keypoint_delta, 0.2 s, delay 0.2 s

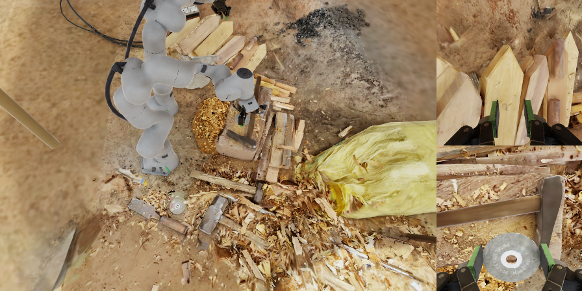R 139 1274 800, 8 99 -7, -32 -4 -95, 79. L 39 1241 1556, 29 95 9, 84 -21 -50, 37. Camera 1524, 0 89 45, 100 0 0

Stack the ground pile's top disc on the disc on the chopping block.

R528509660487497506511506521 L500500500496501502504499498
